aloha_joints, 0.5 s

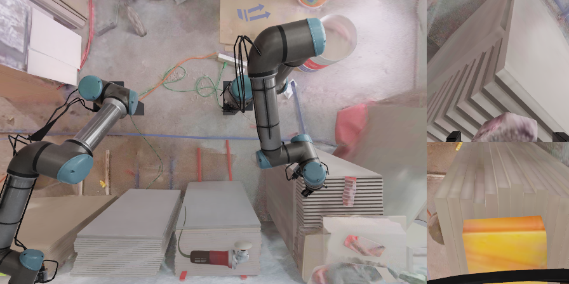R joints 70 -45 46 -100 -117 67, 785 -619 47, -1 -47 -88, 100 1 -2, 87. L joints 103 -95 119 -137 -73 -33, 454 668 37, 31 37 -88, -76 65 1, 81. Camera 245 186 1183, 0 2 -100, 1 100 2
[1.789, -1.666, 2.081, -2.398, -1.270, -0.578, 0.92, 1.227, -0.786, 0.794, -1.743, -2.040, 1.178, 0.99]

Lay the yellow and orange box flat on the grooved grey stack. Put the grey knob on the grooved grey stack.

[1.784, -1.660, 2.097, -2.421, -1.260, -0.580, 0.45, 1.228, -0.800, 0.835, -1.785, -2.042, 1.169, 0.71]
